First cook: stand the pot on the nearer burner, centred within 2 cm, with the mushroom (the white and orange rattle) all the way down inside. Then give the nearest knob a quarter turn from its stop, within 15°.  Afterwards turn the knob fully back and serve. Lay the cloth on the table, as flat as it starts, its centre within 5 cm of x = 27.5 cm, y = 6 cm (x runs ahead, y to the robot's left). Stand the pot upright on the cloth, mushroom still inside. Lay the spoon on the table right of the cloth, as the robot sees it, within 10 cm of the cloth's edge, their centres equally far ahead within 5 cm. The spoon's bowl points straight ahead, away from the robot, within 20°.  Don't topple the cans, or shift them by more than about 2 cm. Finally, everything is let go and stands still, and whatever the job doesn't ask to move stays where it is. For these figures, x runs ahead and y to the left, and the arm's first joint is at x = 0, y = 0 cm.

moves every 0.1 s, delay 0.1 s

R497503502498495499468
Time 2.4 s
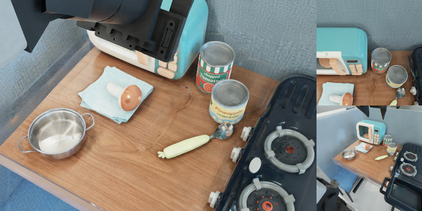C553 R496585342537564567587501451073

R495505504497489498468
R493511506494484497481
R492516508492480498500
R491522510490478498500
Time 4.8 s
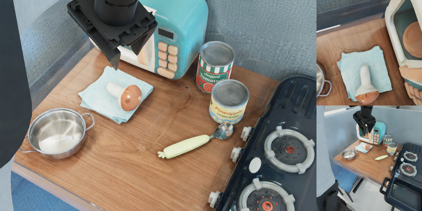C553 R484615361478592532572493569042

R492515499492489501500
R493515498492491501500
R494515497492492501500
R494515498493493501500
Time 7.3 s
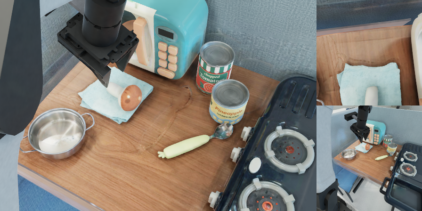C553 R478633367478594526562493578042

R501518507504504499500
R500517506503503499500
R500517505
R499514502
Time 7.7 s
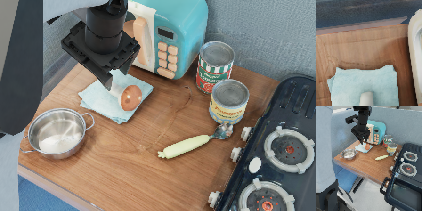C553 R478637368479594528563490577042

R499513500
R499512499500502500500
R499513498
R498513497499502501500
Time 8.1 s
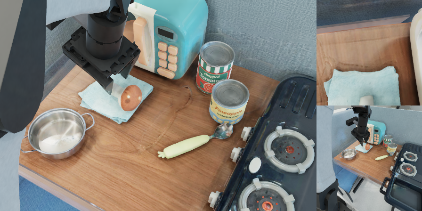C553 R478639368480594529563490577042

R498514496
R499511497
R499508498
R499505499
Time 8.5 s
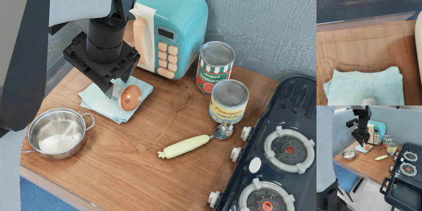C553 R478642367479594528563491577042

R499505499
R499505499
R499505499
R499504498
R499503498
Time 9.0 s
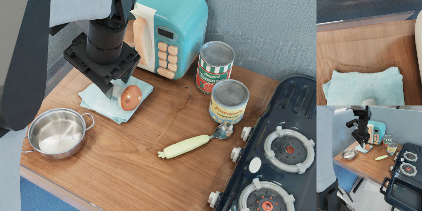C553 R478642367479594528564491577042

R499502499
hold
hold
hold
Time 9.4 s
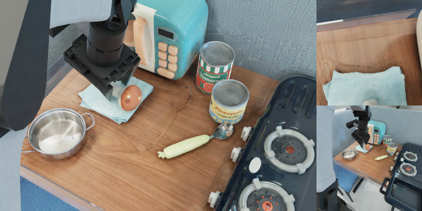C553 R478643367479594528564491576042

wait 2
R499500500499499500495
R500500500499499500495
R500499500499499500490
R500498500500499500490
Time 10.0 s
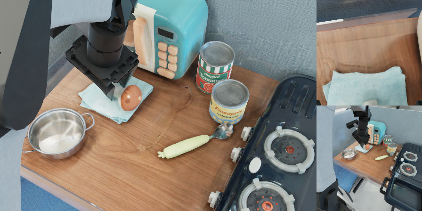C553 R478644367479594528564492576035

R500496501500499500495
R500496501500500500490
R500496502501500500490
R500497503501500499490
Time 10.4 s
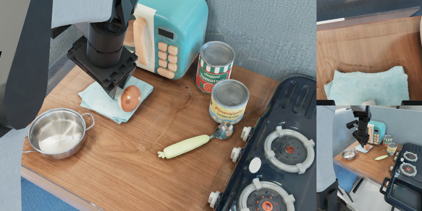C553 R478644367479594527564493576012

R500497502501500499494
R500497502501500499492
R501498502501500500494
R502498502501500499495
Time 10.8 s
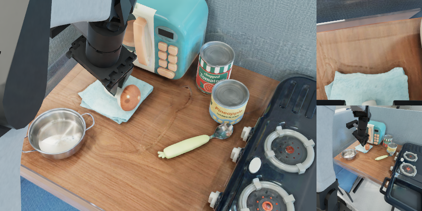C553 R477643367479594527564492577011

R502498501501500500495
R501499501500500500505
hold
hold
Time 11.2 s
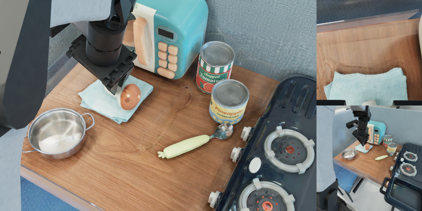C553 R477643368479594528564492576011

hold
R501501498
R500501498
hold
hold
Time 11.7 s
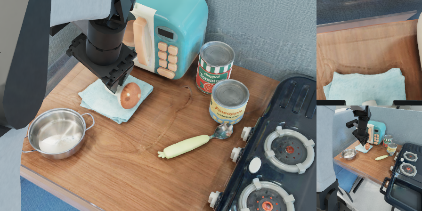C553 R477643367479594527564492577011

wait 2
R500490496499501500500
R499479493497502500500
R499469496499507500500
R501462501502511499500
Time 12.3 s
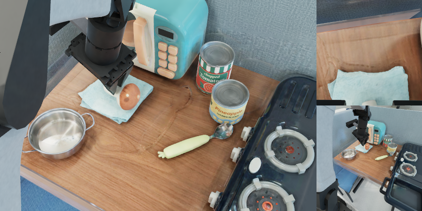C553 R477640366479595525564495576011

R499464500503517499500
R496468497503521499500
R493475494503525500500
R490482491502527500500
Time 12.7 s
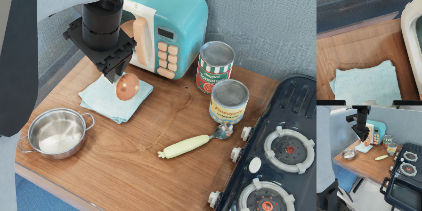C553 R477632366484594529576492565011

R490489488502529500500
R490493488502530500500
R491495490502531500500
R492494492503531500500
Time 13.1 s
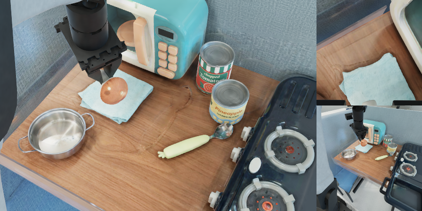C553 R473631362492595530589493544011

R492493493504531500500
R492493491504531500500
R491493491504531499500
R491494491504531499500
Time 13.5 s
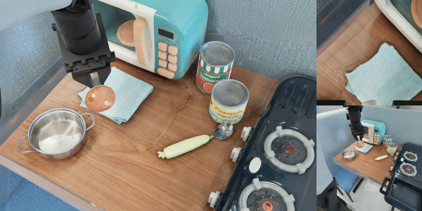C553 R471631359501595531598493519011

R491495491504531499500
R492495490504531500500
R492495490504531500500
R492495490504531500500
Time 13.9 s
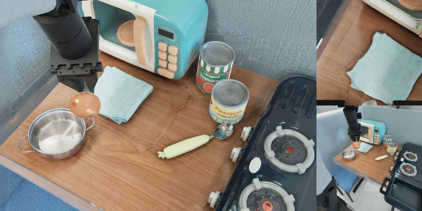C553 R467631355511595529599491489011

R491495489504531500500
R490496488503531500500
R491496486502531500500
R491497484502531500500
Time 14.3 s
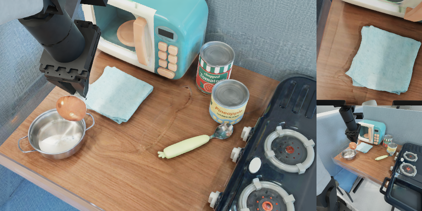C553 R465630353519594527594491466011

R491497483502531500500
R491497483502531500500
R491498486502530500500
R491500488503529500500
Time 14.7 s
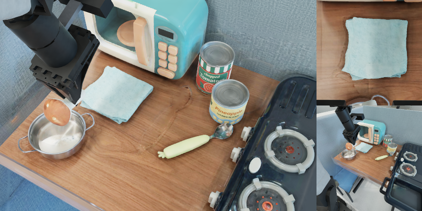C553 R462630350525594522582491443011

R492504489503524500500
R492507491503520500500
R495513492502515500500
R497516494502511499500
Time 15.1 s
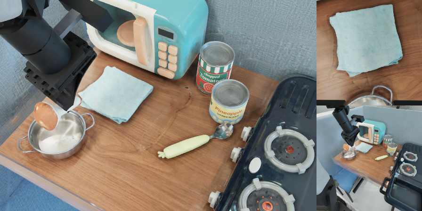C553 R459632348529594518569492428011

R498519496502508499500
R499520500502505499500
R499519502503504500500
R500516503502503500500
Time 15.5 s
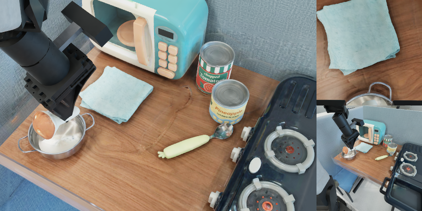C553 R459637347530594516566492425011

R500514501
R500513500
R500514498
R500515497499502499500
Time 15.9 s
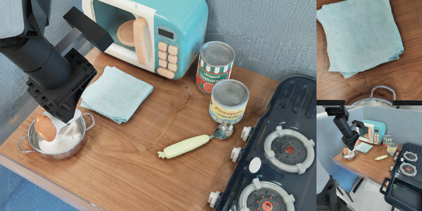C553 R459639347530594517566492425011

R500515497
R500513498
R500509499
R500507499
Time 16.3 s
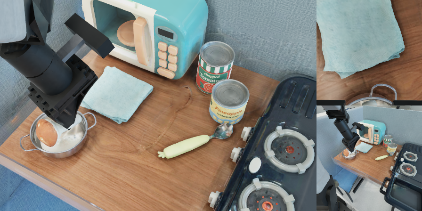C553 R459642346530594515566491425011

R500506499
R500506499
R500507499
R500506499
R500504500
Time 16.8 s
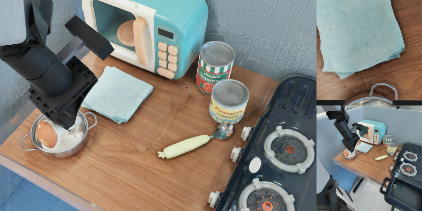C553 R458643346531594515565491424011

hold
hold
hold
hold
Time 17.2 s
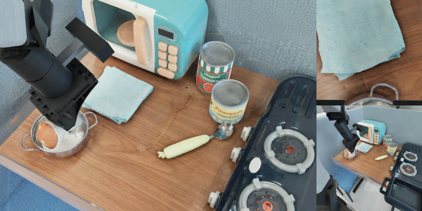C553 R459643346532594516564491424011

hold
R500500499500500501520
R500500499500500501520
R500499499500500501514
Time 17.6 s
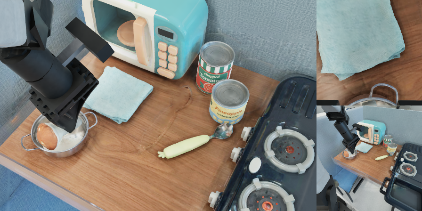C553 R459643346532594516564491424034

hold
hold
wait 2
R498488495498500501500
R498477489496501501500
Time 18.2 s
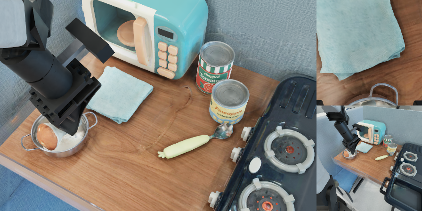C553 R459644346531594515564491424032

R496471491495505502500
R495466498497510503500
R493470506497515505500
R492478507495519506500
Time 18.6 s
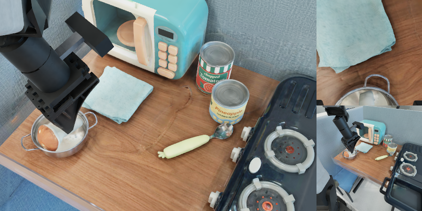C553 R457636345530595510560489420032

R491489507491522507495
R491498505488524507495
R492502505487525507495
R492500507488525507500
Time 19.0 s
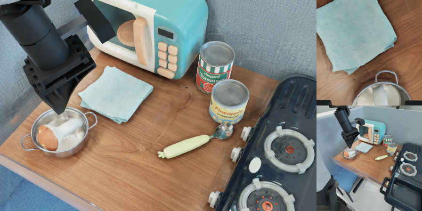C553 R455634350525597498543487411025

R493501511491524507500
R494503514493522507500
R496508511494518505500
R498512509495514504500
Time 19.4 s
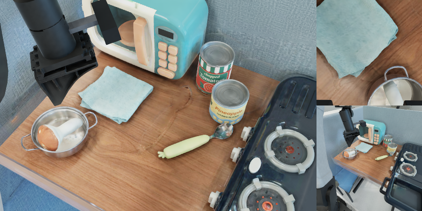C553 R453635356517598488525484405023

R499515503496509503500
R500516499498506502500
R501514499499503501500
R501512499
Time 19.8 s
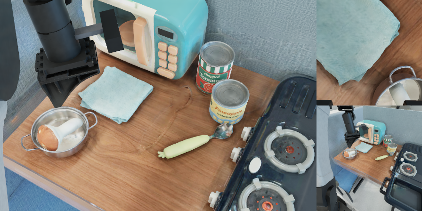C553 R453640356515598483520481404023

R501511500
R502511500
R502512497499502500500
R502511497
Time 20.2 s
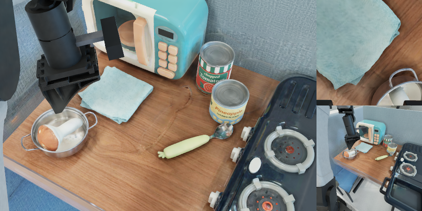C553 R452642355514597483520480404023

R502511498499502500500
R502509500
R502506501
R502505501
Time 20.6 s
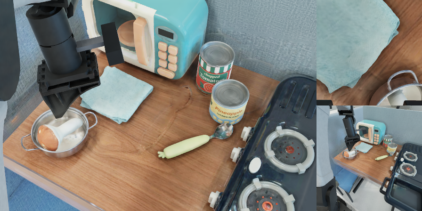C553 R452643354514597483519480404023

R502505500
R502505500
R502505500
R502505500
R501504500
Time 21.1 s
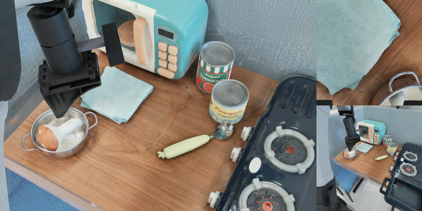C553 R453645354514597482518480404023

hold
hold
hold
hold
R500499500500500500477
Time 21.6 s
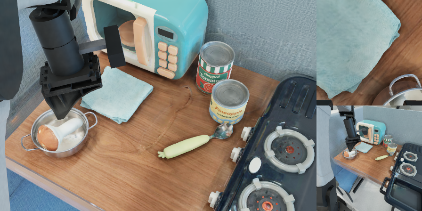C553 R453645354514597482518480404023

R500500500500500500477
R500500500500500500489
R500500500500500500494
R500500500500500500494
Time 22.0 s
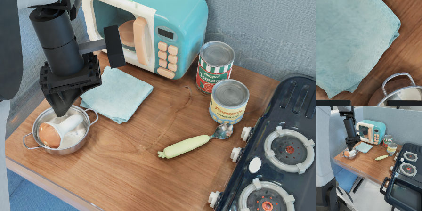C553 R453645354514597482518479404006

R500500500500500500494
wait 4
R501488496498499500494
R501476492496498500494
R508466493498496500494
R515459496501495500494
R528463491503495500494
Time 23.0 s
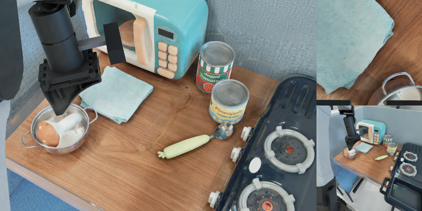C553 R454641353514597479519477405006

R537465485503495499494
R536470484503495499494
R537476480501494498494
R536482477500492499494
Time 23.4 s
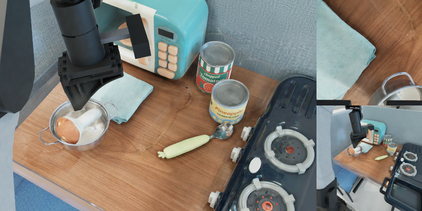C553 R465635350513597482518479404006

R537483477500492499494
R540482478501492498494
R542480481503492497494
R540481482503492497494
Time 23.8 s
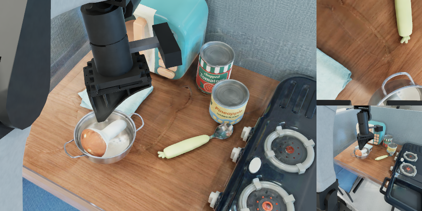C553 R477634343512597480521477405006

R541481481503492497494
R542482481502492497494
R541483481502492497494
R541483481502492497494
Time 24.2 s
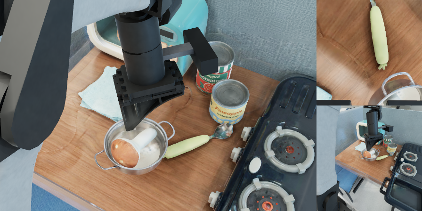C553 R490632337512597480523478405006

R542482481502491497494
R541480482502491496494
R543479483502491496494
R544478484503492495494
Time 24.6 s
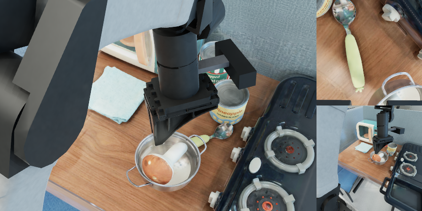C553 R501632330511597480526478406006

R544478486503492495494
R544480484502492496494
R544481483501492496494
R542484483500492497494
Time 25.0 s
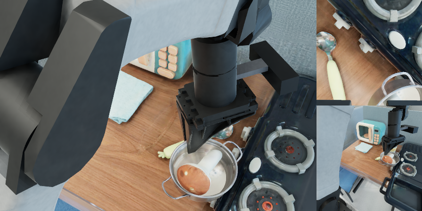C553 R515627325514598484528481406006

R542489481499492498494
R539491482498492498494
R535491483498493498494
R525490488498493499494
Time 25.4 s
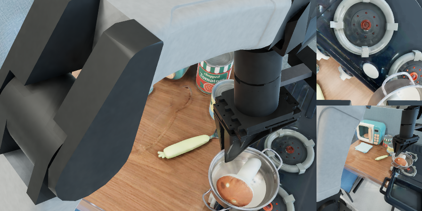C553 R528626320515598485530481406006

R520494491498494498494
R516498493498495499494
R515501493498496498494
R516500494499497498494
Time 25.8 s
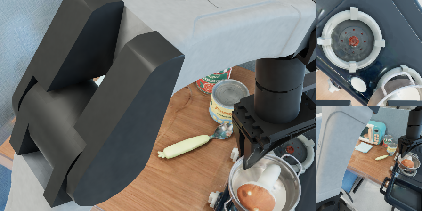C553 R532627317515598485532481407006

R514497496500497497494
R510497498500497497494
R507499500499497497494
R505502499499498498494
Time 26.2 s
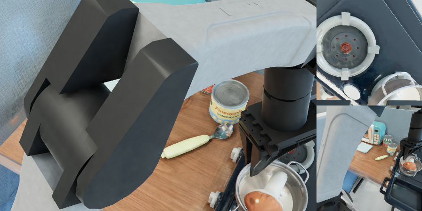C553 R534628316516598485532481407006

R503504498
R502506496498498500494
R501505496498498500494
R502502496498498500494
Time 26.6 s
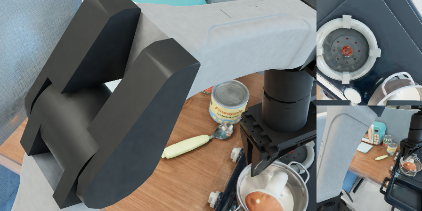C553 R534630316516598485533481407006

R502500497498498499494
R502499497
R502499497
R502499497
R502500497
R502500497
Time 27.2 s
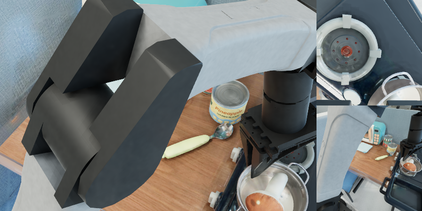C553 R535630316516598485533480408006

R501500498
hold
hold
hold
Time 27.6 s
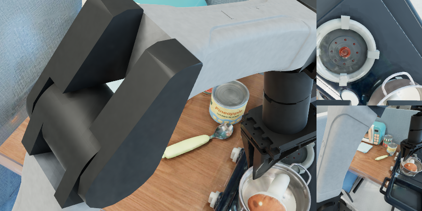C553 R535630316517597484534479408006

hold
R499500500500500500518
R499500500500500500518
R499500500500500500517
hold
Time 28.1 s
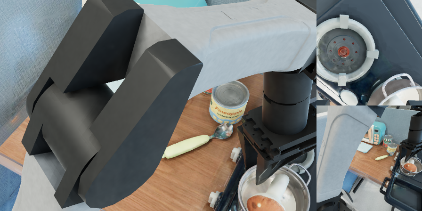C553 R535630315517597483534478408025

hold
hold
R495488501500501502500
R491476500498501503500
R495467505500504499500
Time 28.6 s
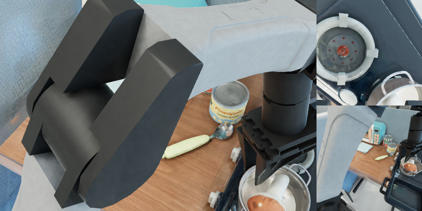C553 R534628315516597482534478409025

R502464511502506495500
R499471511503511492500
R495477510503515490500
R488485506502518488500
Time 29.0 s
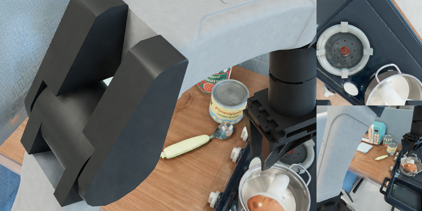C553 R535622318520596483527478406025

R484485503503521485500
R483485502503523483500
R487486503505524481500
R490488504505524480500
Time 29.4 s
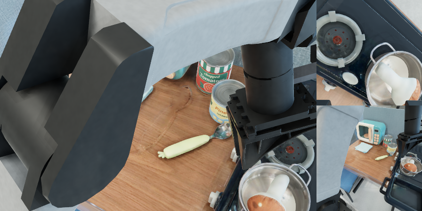C553 R528620317526594476507474404025

R490490503505525480500
R490491504504525480500
R489492503504525480500
R488494502503524480500
